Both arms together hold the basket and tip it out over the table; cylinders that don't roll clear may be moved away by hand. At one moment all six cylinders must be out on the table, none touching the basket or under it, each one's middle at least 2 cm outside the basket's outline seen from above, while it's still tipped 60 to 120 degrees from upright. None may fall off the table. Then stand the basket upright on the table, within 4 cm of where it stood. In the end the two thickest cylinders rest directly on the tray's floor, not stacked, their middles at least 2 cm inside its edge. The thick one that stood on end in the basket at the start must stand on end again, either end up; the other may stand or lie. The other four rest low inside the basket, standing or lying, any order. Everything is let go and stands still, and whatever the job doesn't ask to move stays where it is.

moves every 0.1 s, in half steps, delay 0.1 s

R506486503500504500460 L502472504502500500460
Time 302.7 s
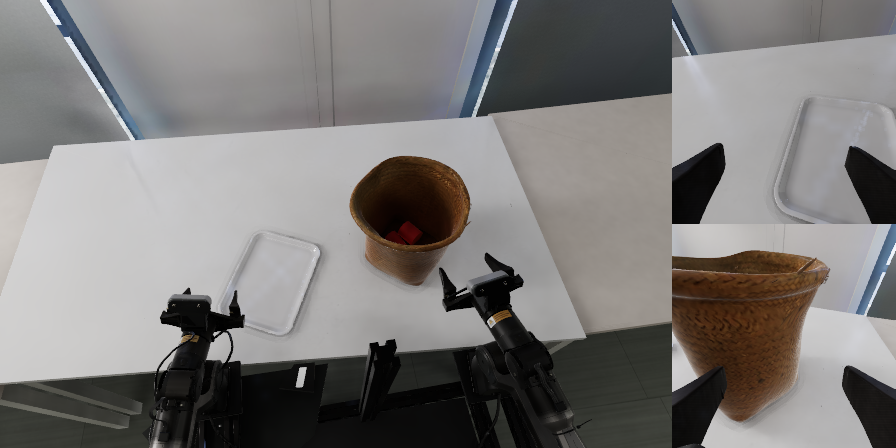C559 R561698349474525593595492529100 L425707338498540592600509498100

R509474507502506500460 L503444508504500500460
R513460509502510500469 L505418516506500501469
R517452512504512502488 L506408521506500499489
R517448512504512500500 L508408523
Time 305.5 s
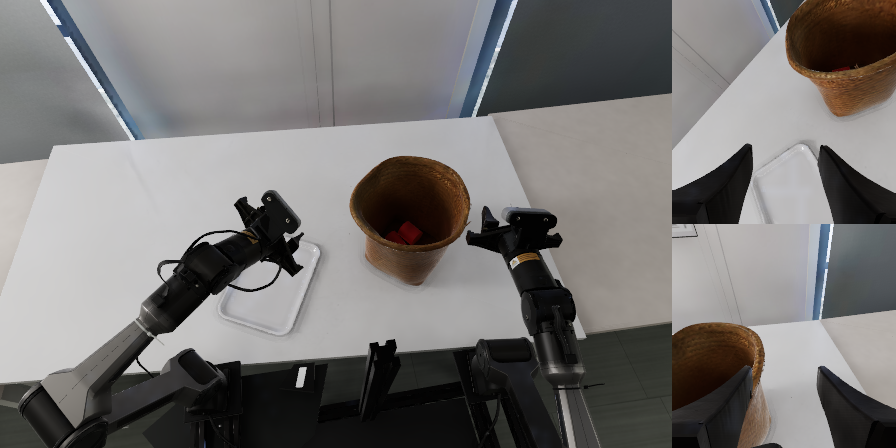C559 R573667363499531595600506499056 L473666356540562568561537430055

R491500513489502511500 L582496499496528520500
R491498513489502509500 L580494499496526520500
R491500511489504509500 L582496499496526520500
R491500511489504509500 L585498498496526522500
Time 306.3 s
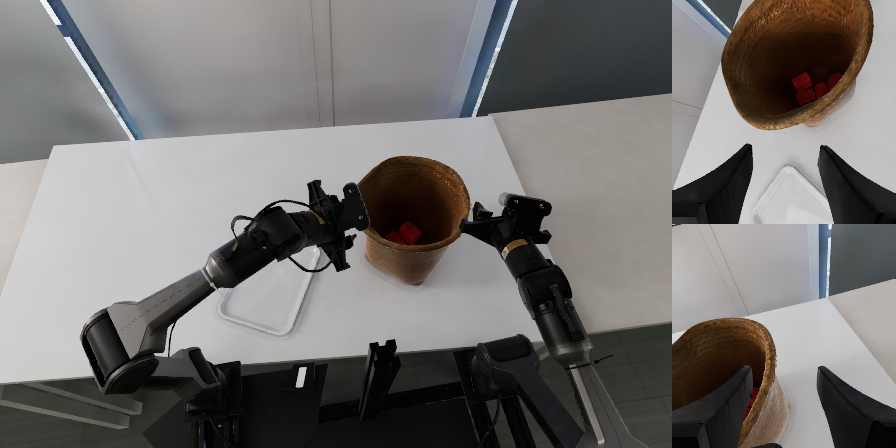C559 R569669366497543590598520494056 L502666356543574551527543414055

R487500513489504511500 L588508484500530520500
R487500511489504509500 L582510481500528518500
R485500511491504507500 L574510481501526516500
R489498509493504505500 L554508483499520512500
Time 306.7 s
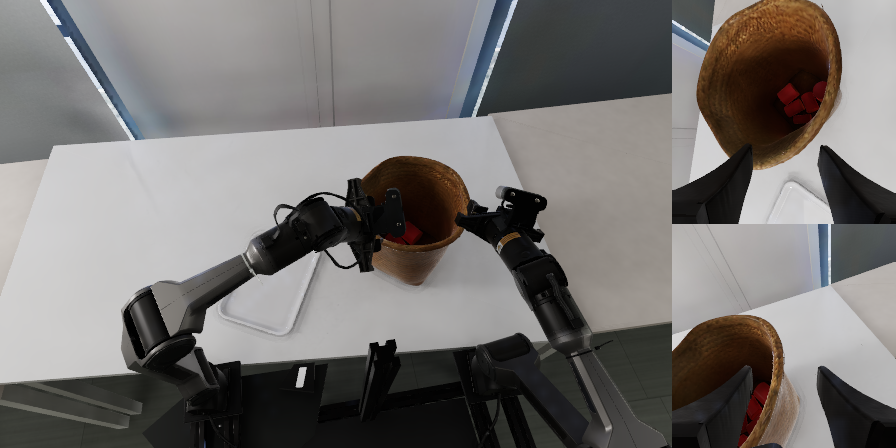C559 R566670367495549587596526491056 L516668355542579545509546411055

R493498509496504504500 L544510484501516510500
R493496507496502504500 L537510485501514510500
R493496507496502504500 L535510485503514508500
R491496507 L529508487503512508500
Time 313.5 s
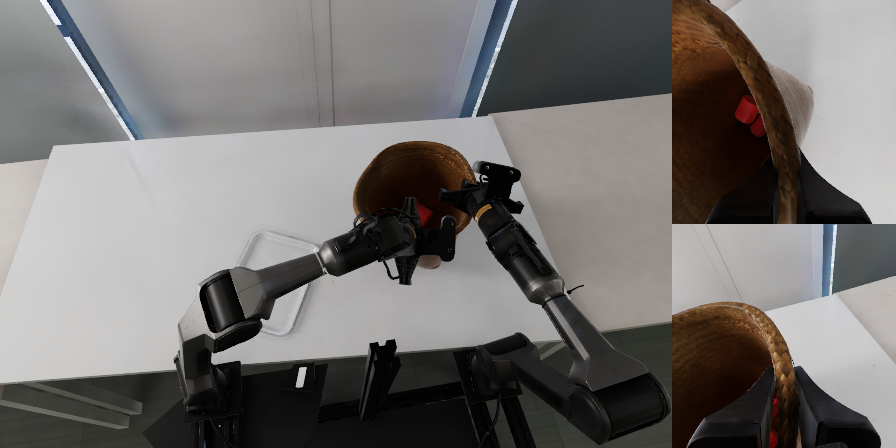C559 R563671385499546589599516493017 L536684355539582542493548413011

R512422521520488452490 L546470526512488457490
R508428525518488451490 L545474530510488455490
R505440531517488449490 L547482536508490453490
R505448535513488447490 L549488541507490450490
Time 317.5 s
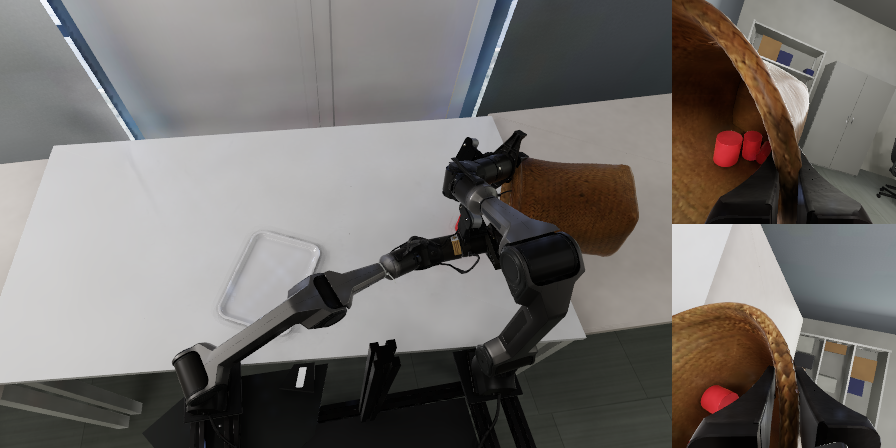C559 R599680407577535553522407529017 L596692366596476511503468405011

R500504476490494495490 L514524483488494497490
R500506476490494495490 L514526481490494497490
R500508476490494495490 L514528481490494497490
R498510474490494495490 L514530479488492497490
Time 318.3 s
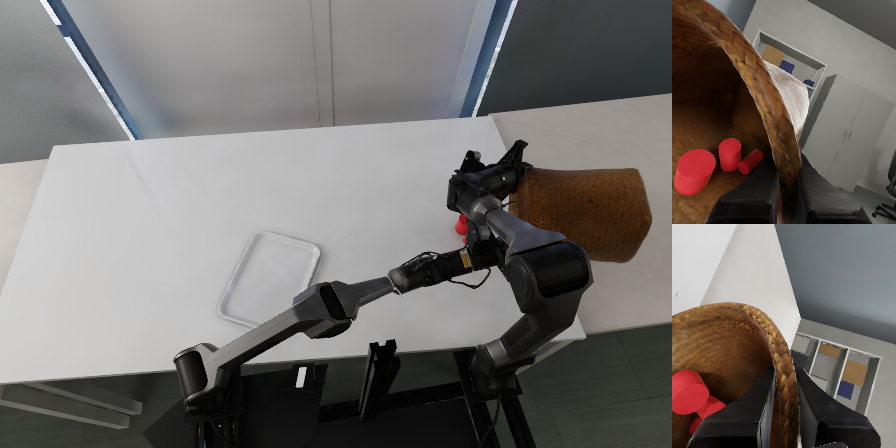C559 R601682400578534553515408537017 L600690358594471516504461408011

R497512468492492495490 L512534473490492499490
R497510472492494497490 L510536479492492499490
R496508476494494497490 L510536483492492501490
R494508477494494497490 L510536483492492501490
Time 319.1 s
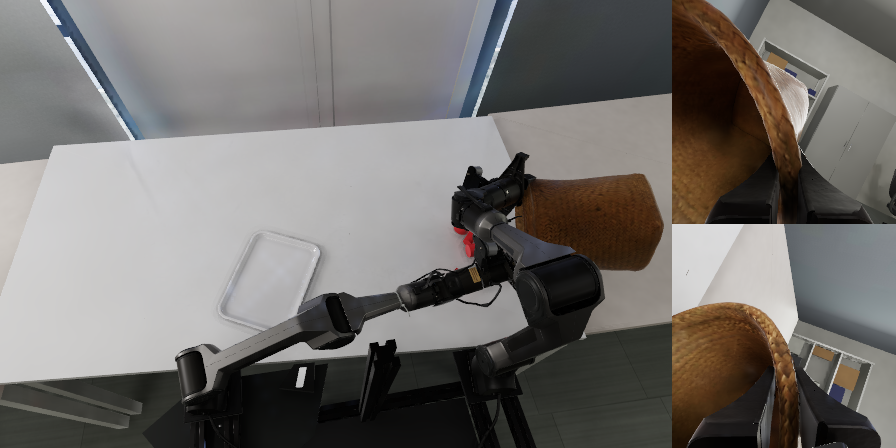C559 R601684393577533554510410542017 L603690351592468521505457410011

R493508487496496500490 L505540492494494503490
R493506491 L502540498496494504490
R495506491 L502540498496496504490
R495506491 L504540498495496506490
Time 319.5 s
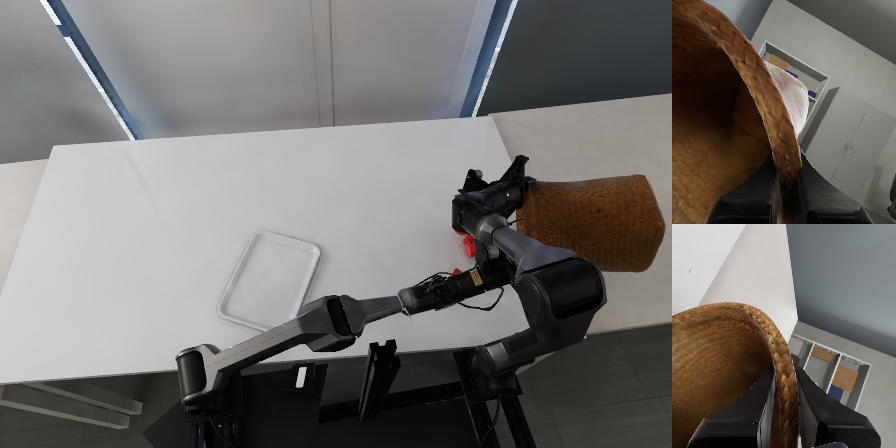C559 R601684392577533555509410542017 L603690350592467522506456410011

R497506492 L504540498495496506490
R497506494 L502540500495496506490
R495506493 L502540500495496506490
R494506495 L502540500495496506490
R492488497500496502490 L502524504498494504490
R488472499500494500490 L501510508498492504490
R479448508504490500490 L498492518502488504490
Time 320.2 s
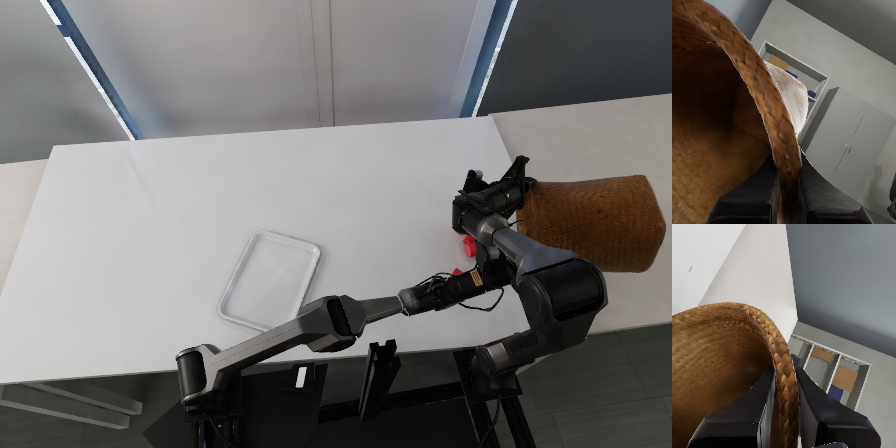C559 R601683392577533555509410542017 L603690350592467522506457410011

R472432516506486503490 L495480528503484506490
R457416532512482505490 L486470545509478509490
R444406543515476509490 L476468562513474513490
R439416551519474512490 L471480572517472516490
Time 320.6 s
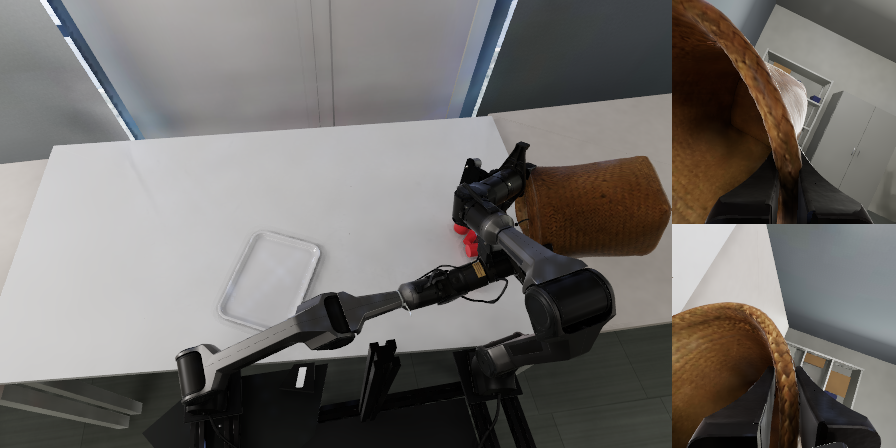C559 R596671397572530563506407537017 L601679355590466527513462408011

R439430553519476514490 L469492574516472518490
R439440551517476514490 L469500574514472517490
R457462536509482511490 L477510554509480513490
R456468538509482511490 L475516558507480515490
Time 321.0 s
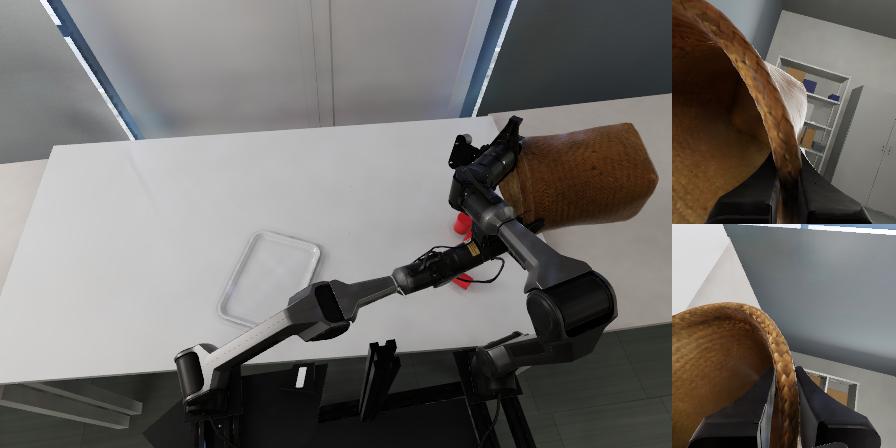C559 R588660404563527573508404528017 L597674364589468533525472407011

R452470546511480513490 L468518567509478517490
R441462555515476515490 L461516581512474519490
R436458560516476518490 L454514590514472521490
R436458560516476518490 L451514592516470522490
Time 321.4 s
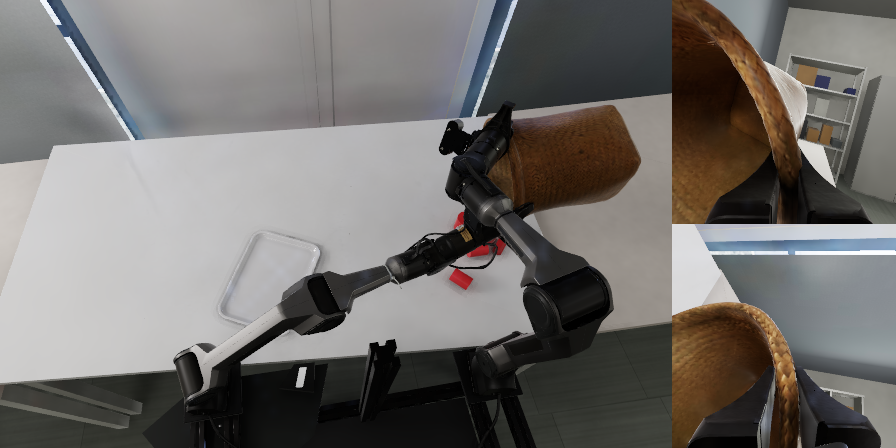C559 R581655411554525580512403522017 L592672373588471539534481408011

R438460559516476518490 L451514592514472521490
R441464557516476520490 L450516590514472521490
R443466557516476522490 L448518590514472523490
R443468555516476522490 L446518589514472523490
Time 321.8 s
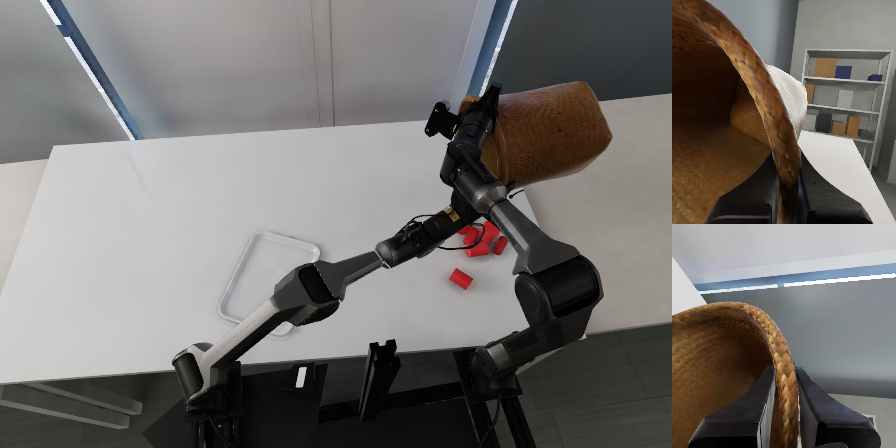C559 R571649420542522588519403515017 L585670386585475547547493412011

R443470555516476524490 L442518589514474525490
R445472553516476526490 L440518587514474527490
R449474550514478525490 L442518583514474527490
R451474548514478527490 L439516579511476529490
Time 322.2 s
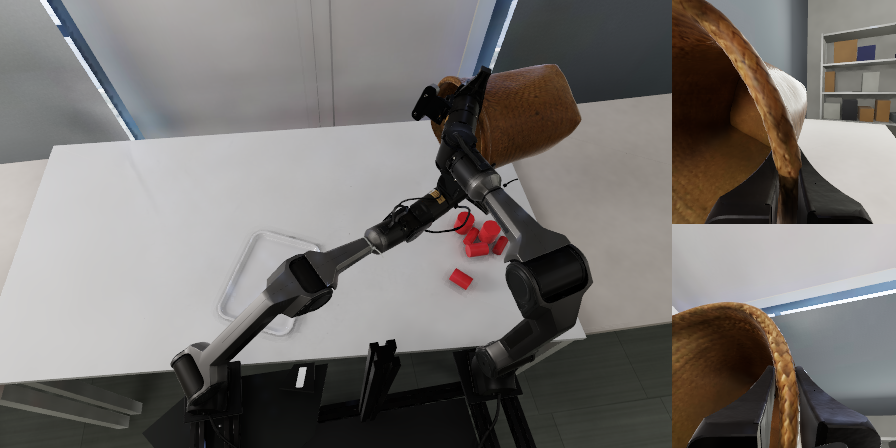C559 R561645430527518595530405509017 L576671400581482556558508419011

R453476548513478531490 L435516576513476531490
R462480539510482527490 L442516565509478529490
R467484533509484529490 L443514557507480529490
R471484530507484531490 L441512551507482533490
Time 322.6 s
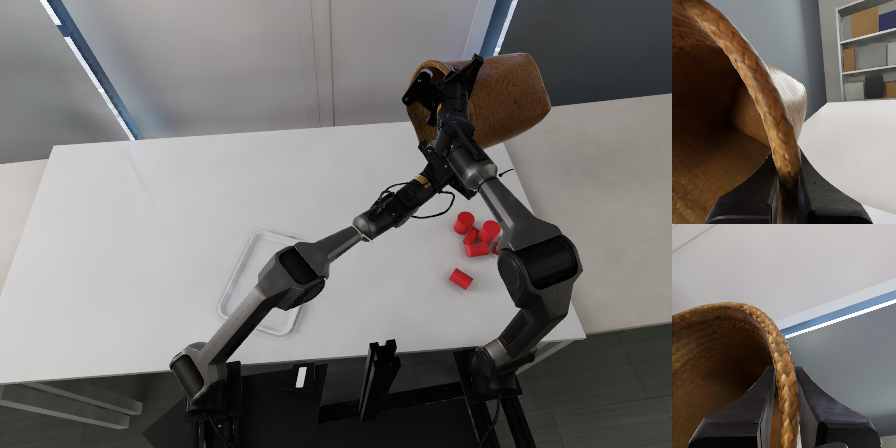C559 R555642436516515597541409507017 L568672409578489562563520425011

R476486524507486535490 L440514543507482535490
R480490520505486535490 L441512535505484535490
R487496513503490534490 L444512523503488534490
R491498507501492534490 L446512515501490534490
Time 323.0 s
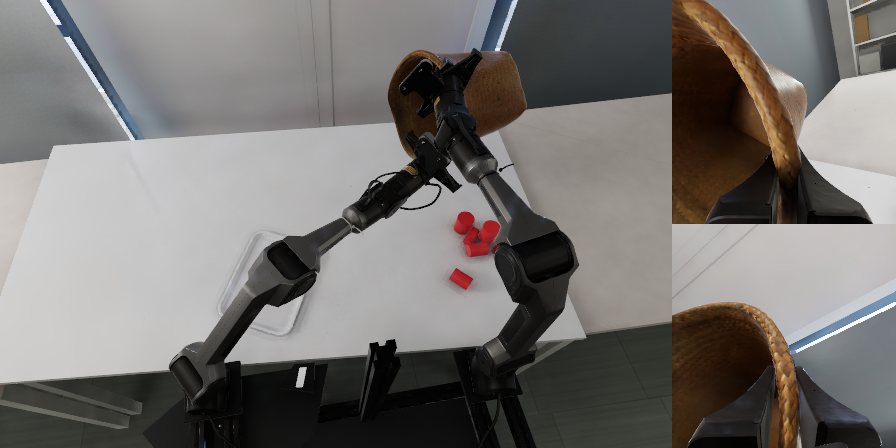C559 R550640439507514599556417508017 L560673414575499567563533430011

R496502502499494534490 L449512505501492534490
R500504496499494534490 L450510497499492534490
R505510486497498536490 L451510486497494536490
R512514477495500538490 L454508476497498538490
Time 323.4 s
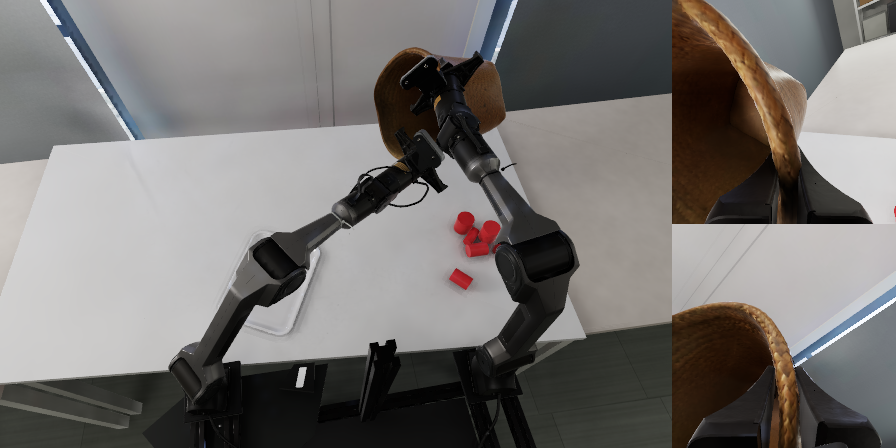C559 R548641439501515599571430510017 L552675414571515569557546432011

R519522466492504541490 L455510460492500541490
R522528458488504543490 L455510448490502543490
R525538448486506545490 L456512436488506543490
R528544440484508545490 L456512428488508543490
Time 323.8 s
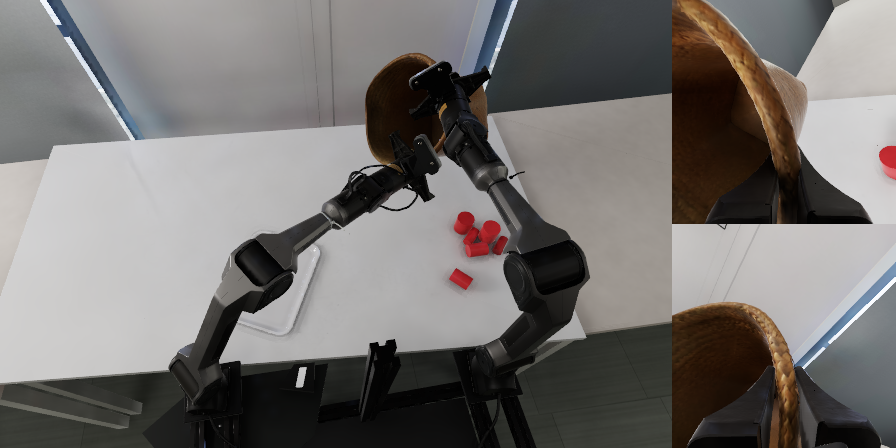C559 R550644434500520598584446511017 L546677407566532567546553429011

R530552434484510545490 L459512424488510543490
R530556430482512545490 L461512422486512541490
R522542452487510531490 L473506447491508527490
R523544450487510529490 L475506447492508525490
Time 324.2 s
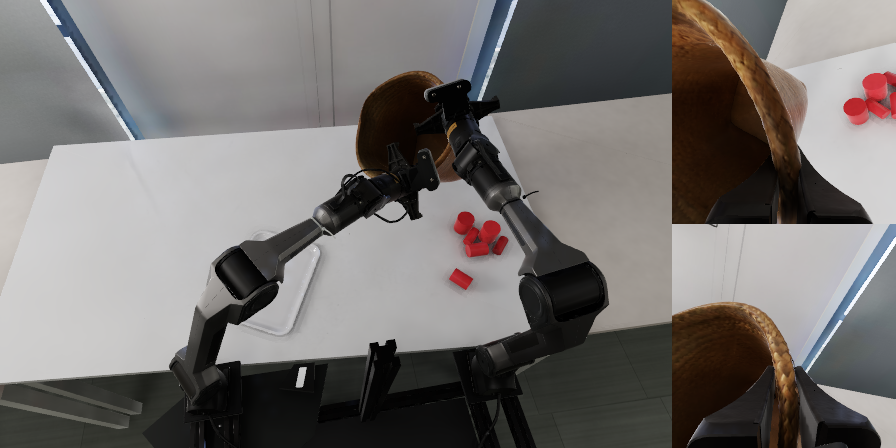C559 R553651423499528596594469510017 L540679394559553561529556422011

R523550444485510531490 L475506442490510525490
R523546448487510529490 L479504446490508523490
R521548444485510529490 L479504444490510523490
R522552440485512531490 L479504442490510523490
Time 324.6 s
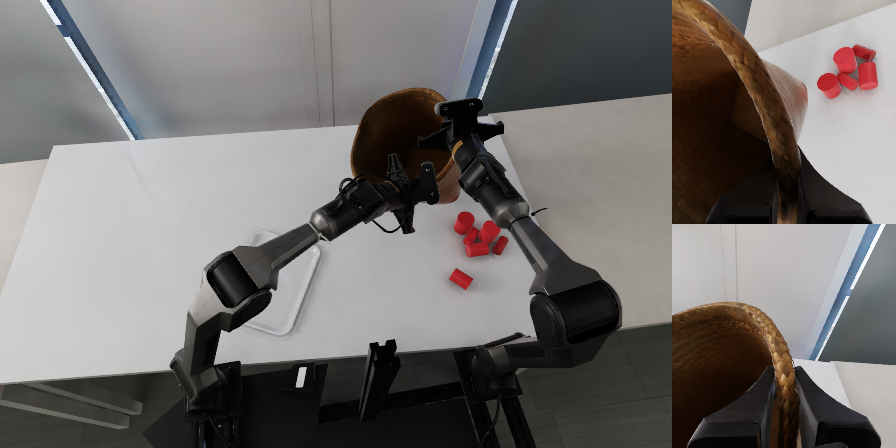C559 R555657415499534594598484507017 L537682385553565554518554418011

R519548444485512529490 L481504446492510521490
R518552439485512529490 L479504446492510521490
R516556435485512531490 L479506442492510523490
R516558435485512531490 L481508444492510523490
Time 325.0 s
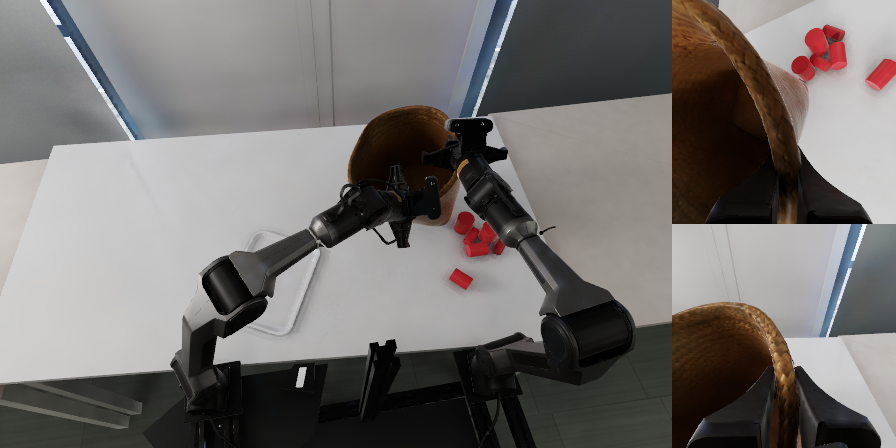C559 R557666405498541591600500502017 L534684374545576547505550413011

R514560435485512531490 L479510444492510523490
R512562435483512531490 L481510444490510521490
R510560437485512529490 L481510446490510521490
R508542453488510521490 L485504463495508516490
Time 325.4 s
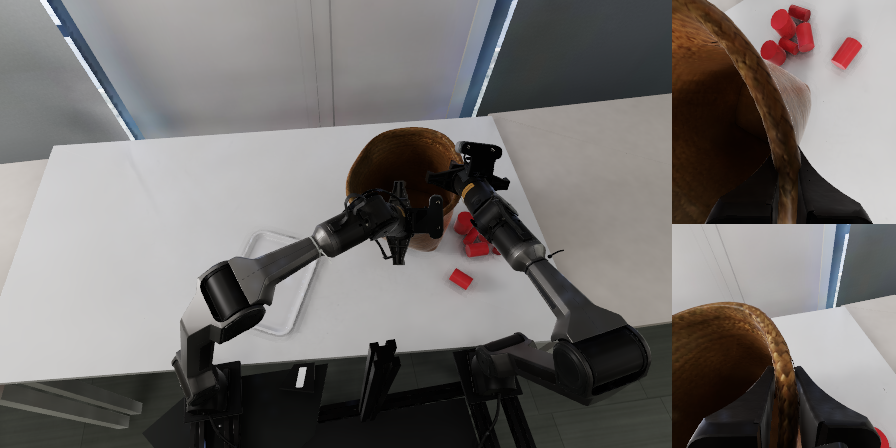C559 R558674396497547588599513496017 L532687365538583540495545411011

R506536460490508519490 L487504471495506512490
R505534464492508517490 L488502475497506510490
R505536464492508517490 L488506475497506510490
R505532468493508515490 L490504479497504508490
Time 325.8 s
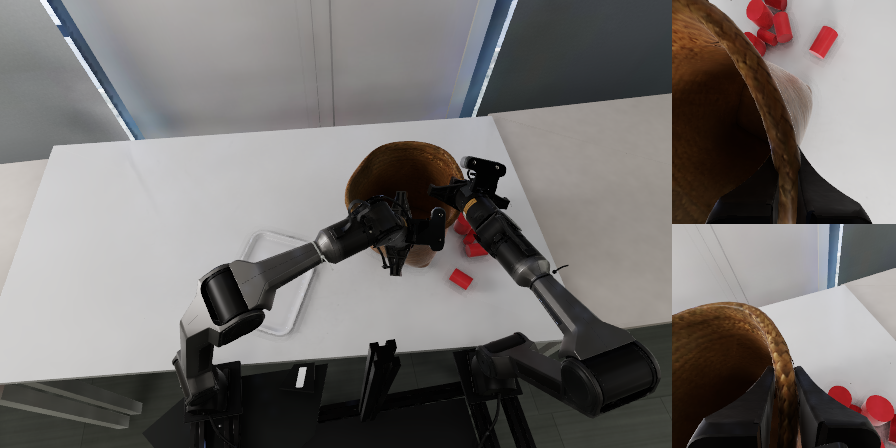C559 R559679389496551586597521492017 L530688359533587536489541410011

R504526474493506513490 L491502483497504506490
R502524478495506512490 L491502487498502504490
R502522480495504510490 L491502489498502504490
R504522480495504510490 L493502489498502504490
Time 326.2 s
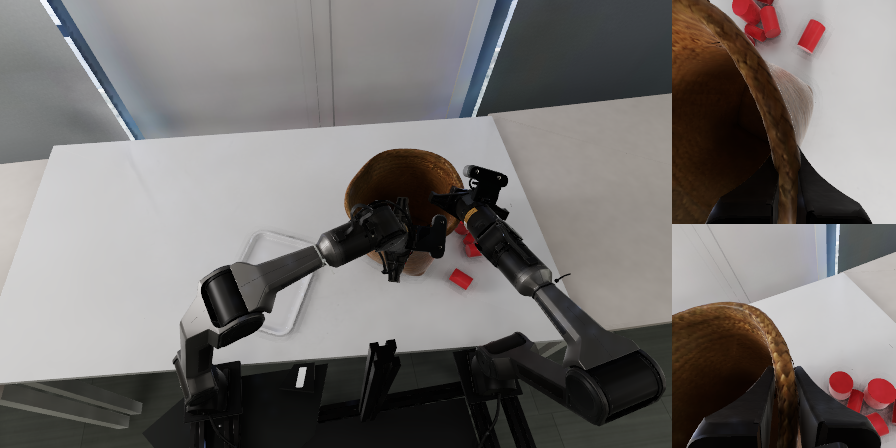C559 R559683385495553585596526489017 L529690356529589534486539409011

R504520482495504510490 L493502489498502504490
R504522482495504510490 L493502489
R501516486495504508490 L495500493
R501512490497504508490 L494498497
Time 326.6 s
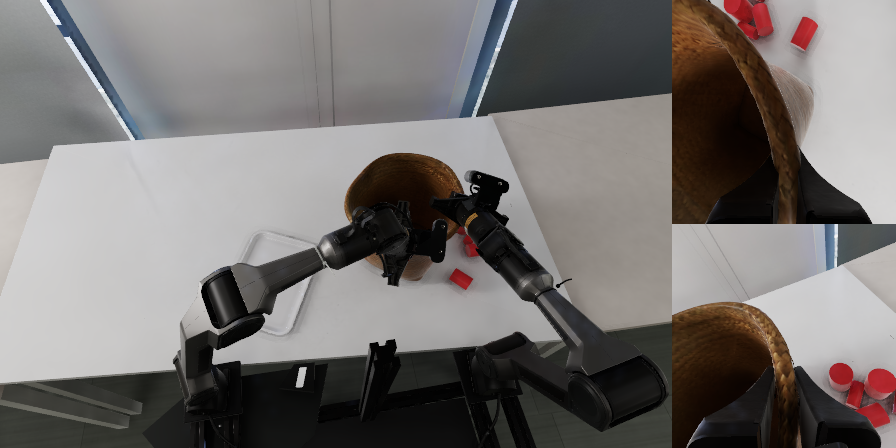C559 R559684383495554584595528488017 L529690354528590533484538409011

R503510492497504506490 L494498501
R503510494497504506490 L496498502
R503510494497504506490 L496498502
R503510494497504506490 L496498502
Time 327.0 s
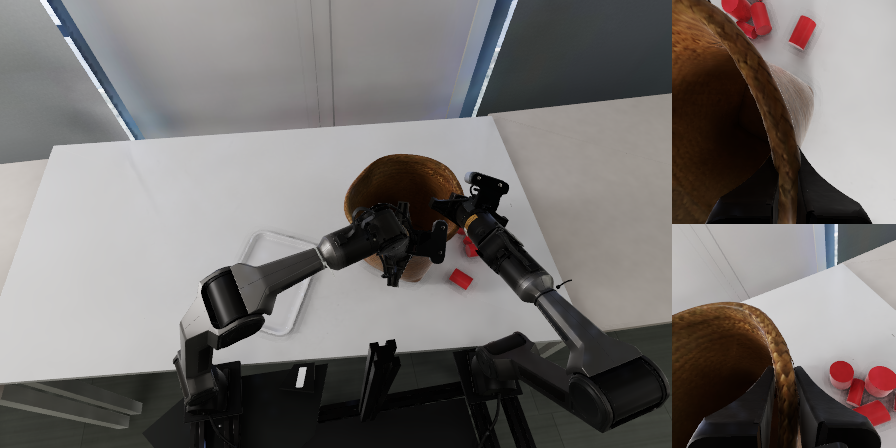C559 R559684383494554584595528488017 L529690354528590533484538409011

R505510494 L496498502
R505508494 L498498502
R505508494 L498498502
R505508494 L498498502
R505508494498502504540 L498496502500500500540
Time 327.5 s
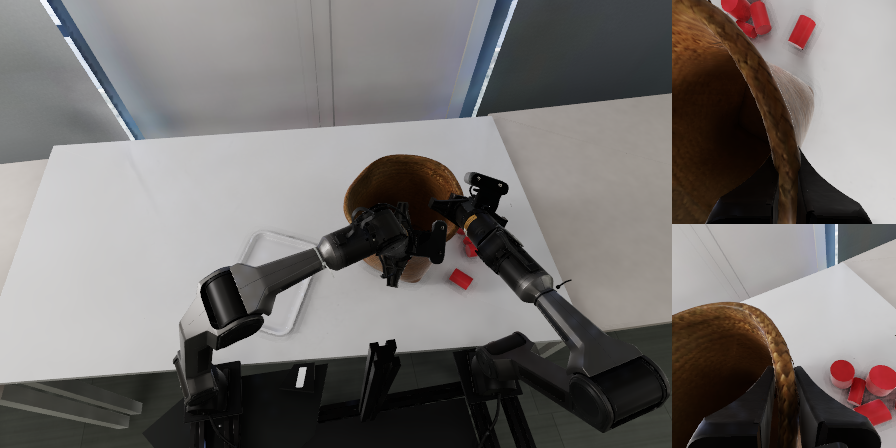C559 R559685383494554584595528488017 L529690354528590533484538409011

R505506494498502504540 L498496502500500500540
R503506494498502504540 L500498498502504502540
R502504498500504504536 L514508477500514504540
R504498498500504504521 L517508471498516504526
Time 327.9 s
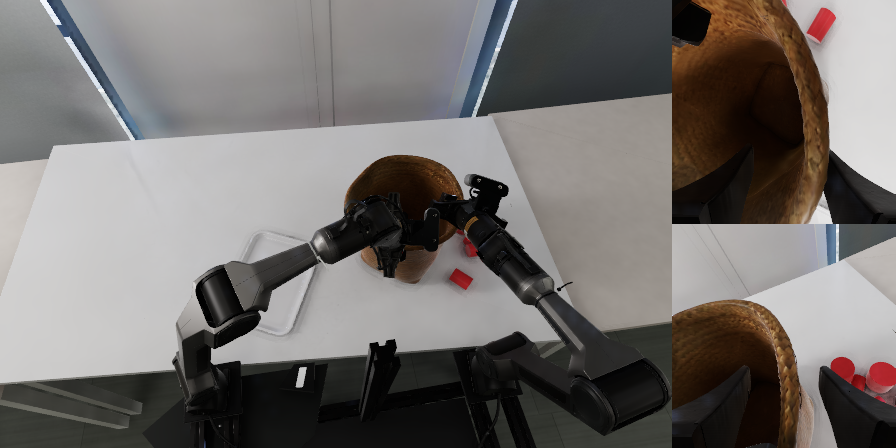C559 R559685382494555583595529488071 L526688358527589536491540409068

R502494496500502502509 L512504475498514504511
R503480488 L504488480500508500500
R502468480 L500474478500506496500
R501442464 L491444471503506490500
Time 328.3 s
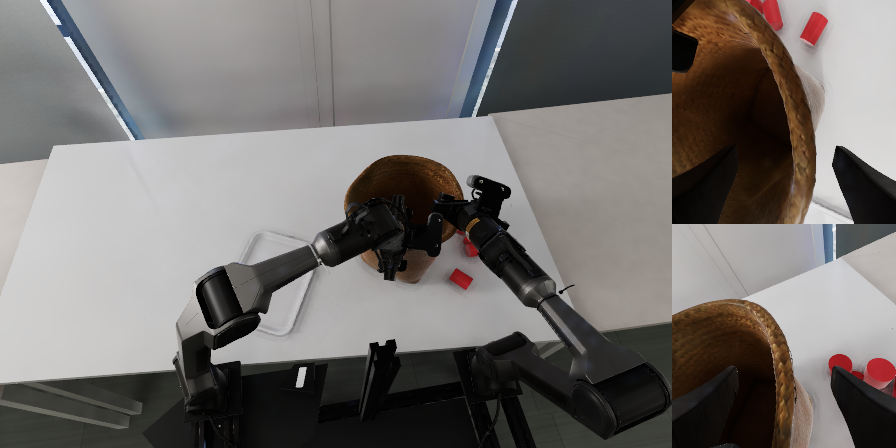C559 R560685380495555583594530486080 L527687356529589536487541410079

R500420452 L485424466505508488500
R505420440505492494500 L479432468503502486500
R512430433505486488500 L476450474499496486500
R511450445503486488500 L480476478495494489500
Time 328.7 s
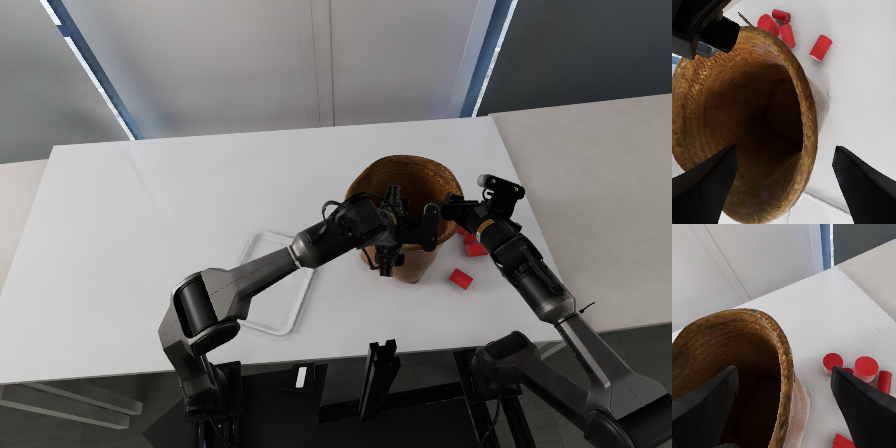C559 R561673371494554584595528489080 L524672353538583540491547412079

R517474441502484482500 L463494493493486489500
R524492434502482478500 L444504503493478489500
R531504428500480474500 L431506510491474489500
R524520436497480472500 L423504511493472489500
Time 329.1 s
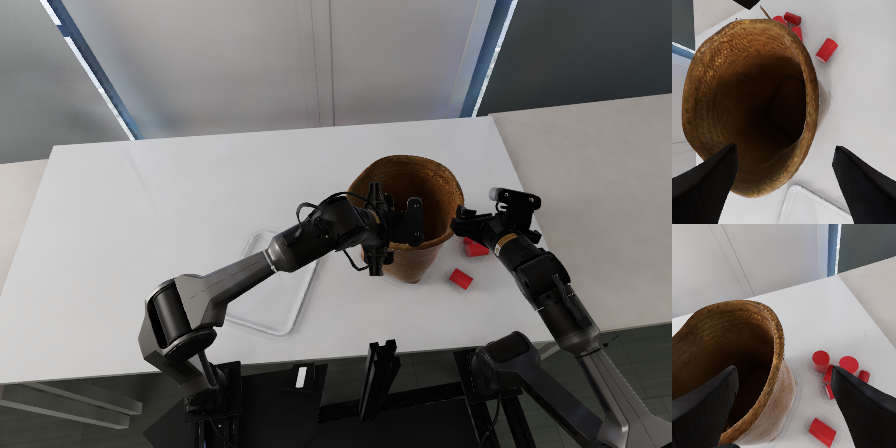C559 R565669362492553584598520497080 L518669353540581542501546411079

R515530447492480473500 L419502509493472489500
R510538455488480473500 L415504508495472489500
R507528470492486481500 L439506505497480492500
R502528478490486483500 L440508503497482492500
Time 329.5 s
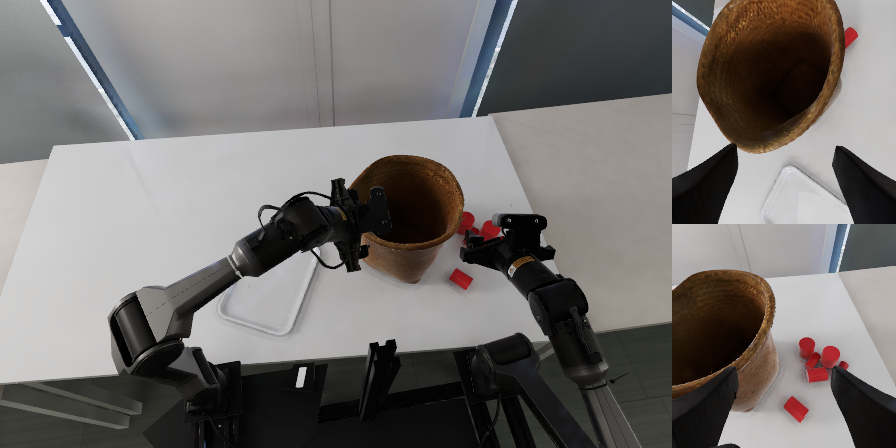C559 R568673352491557582600506507080 L504667355538579547519543412079

R500532482486484483500 L432508502497480492500
R498538482484482480500 L417508503497474492500
R499530486487486487500 L440508501497480494500
R497532490485484489500 L440508499499480494500
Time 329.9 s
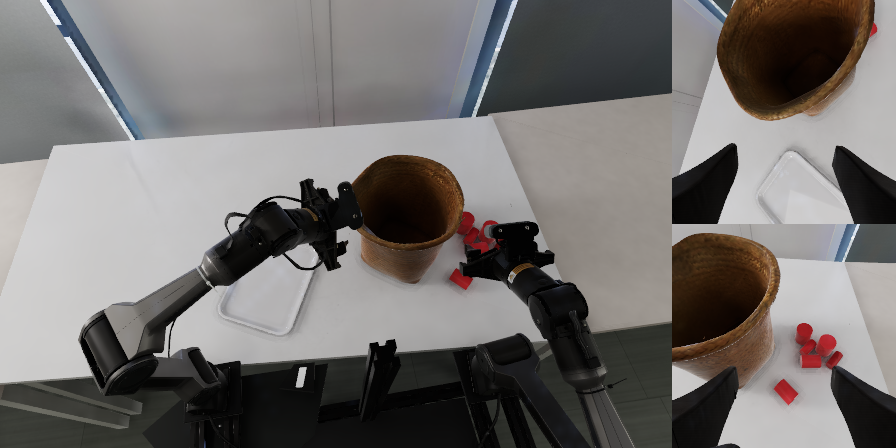C559 R568679349491564577599496514080 L493666356537577552532542415079

R495536493483482486500 L430510498499478492500
R490542495479476486500 L418510497501474490500
R490550499477474486500 L412510496501470488500
R492552503475472488500 L412510496501470488500
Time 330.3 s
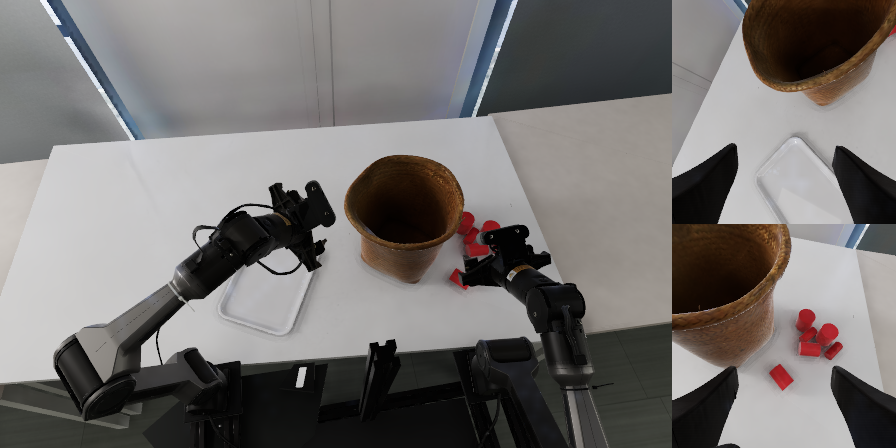C559 R568684347491571570597490523080 L481666356534574558546541421079

R491548505477472490500 L420510497501472490500
R497550510477472490500 L420512497501470490500
R501554512477470490500 L418514495501468488500
R503550512479474492500 L426514495501472490500
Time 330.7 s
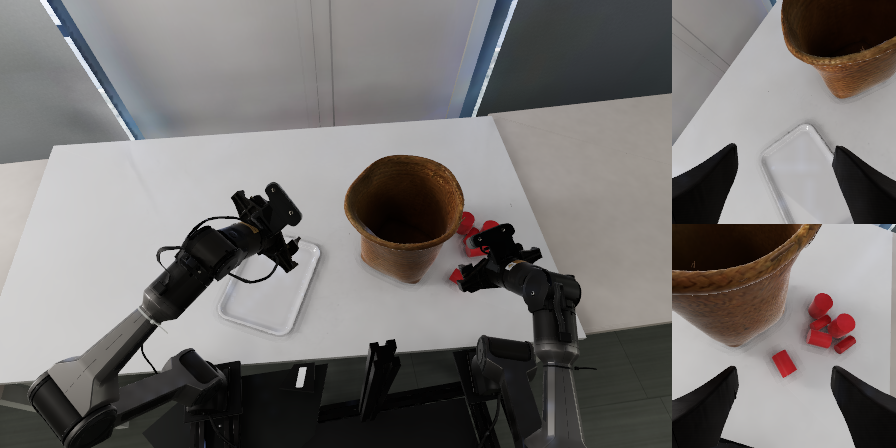C559 R567693348486581557590487541080 L465665355528570566564538433079

R509554513478472494500 L424514493501470490500
R515560515476470494500 L423516491501468490500
R513552513480472496500 L435516490501472490500
R517556514480470496500 L433518488501470490500
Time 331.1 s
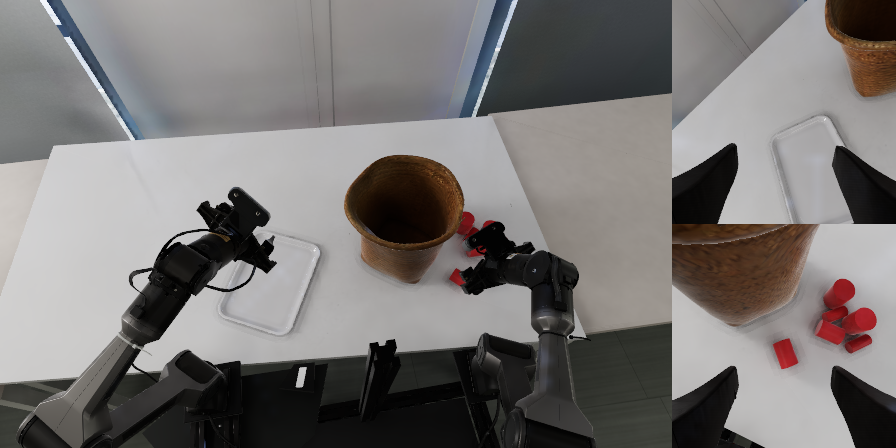C559 R569701349482588545583489554080 L453665354521566572576536445079

R523562516478468496500 L427518487503468488500
R521552514482474498500 L439518488501474490500
R522558518484472501500 L439518486501472490500
R526566522482470502500 L437520482503470490500
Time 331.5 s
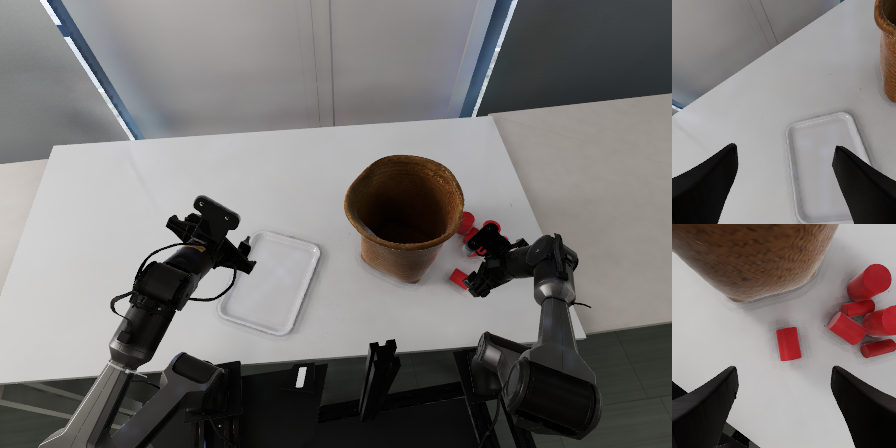C559 R572711350477593529572496570080 L440665352510562578587532463079

R522556520486474503500 L451520486501476492500
R514530517494486501500 L445520483503470490500
R509508515 L440520480503466488500
R507498515 L430524478505460486500
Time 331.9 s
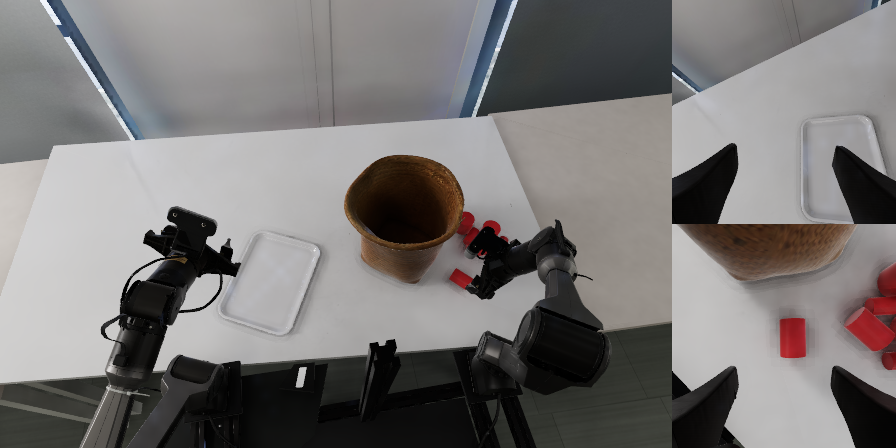C559 R575719351473595518563504577080 L431666349500558581593530478079

R505498512 L426524475505456486500
R505498512 L432524476507456485500
R505498512 L434524474507456485500
R503498510 L434524474507456485500
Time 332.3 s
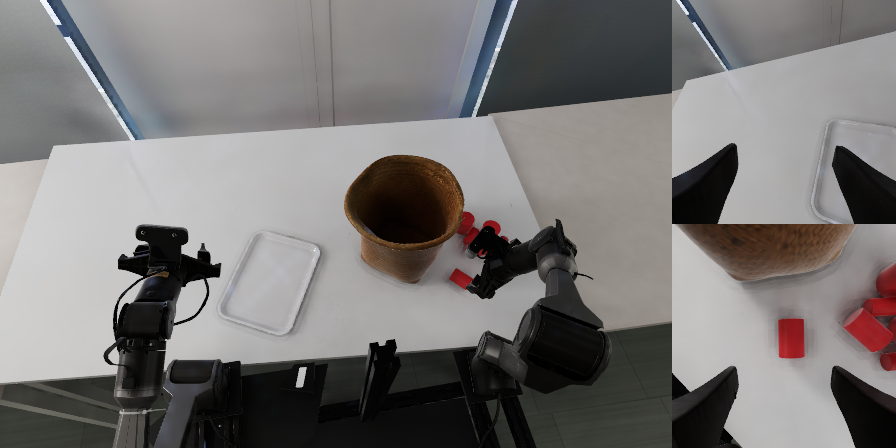C559 R575719352473594518563503577080 L418667344483554582597524505079

R501498506 L434524474507456487500
L457520484503472490500
L467522487503476490500
L469520487503478490500
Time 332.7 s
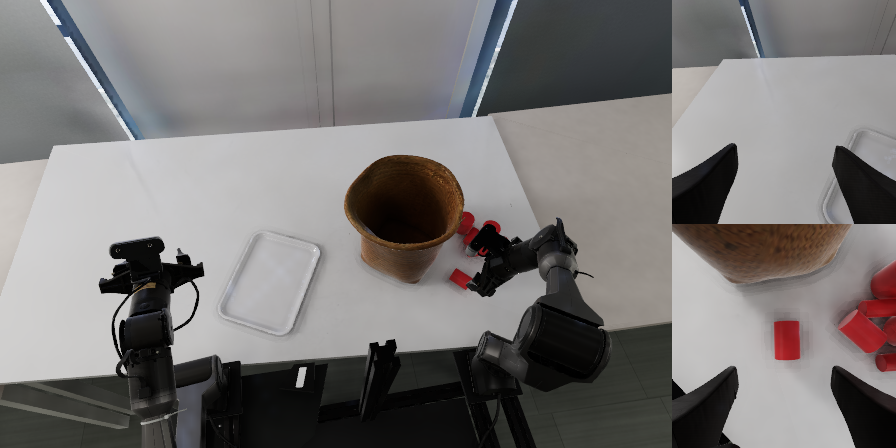C559 R575718353472594519564503577080 L407669340466551579594518529079

L467522487503476490500
L479518492503484492500
L482518494503488492500
L484518495501488492500
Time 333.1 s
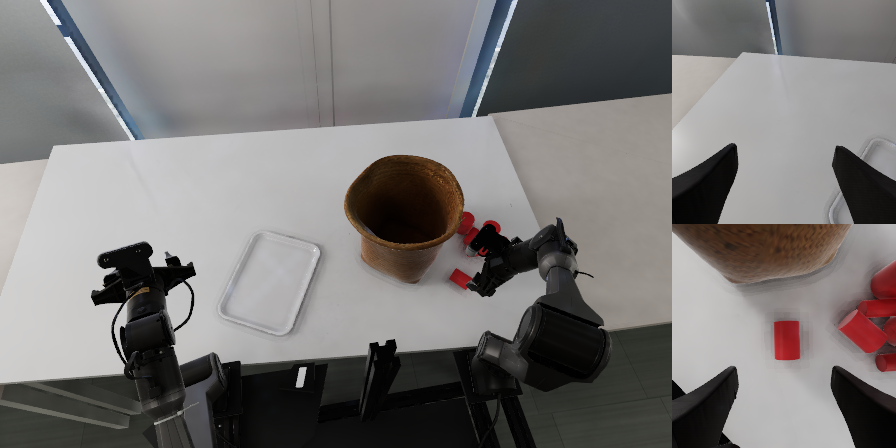C559 R575718353472594519564503577080 L402670337457549576590514542079

L484518495501490492500
L488518497501492494500
L488516497501492494500
L488516497501492494500
